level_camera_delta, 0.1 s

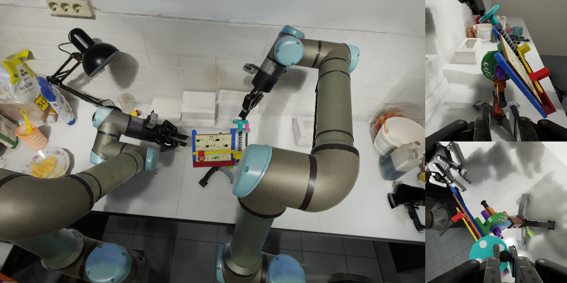R 130 713 603, -42 83 -36, 49 54 68, 14. L -99 812 547, 87 50 3, 4 1 -100, 27. Camera 1053, 1 83 56, 100 -2 0

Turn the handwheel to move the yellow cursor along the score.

R498501502500500500486 L500500500500500500499
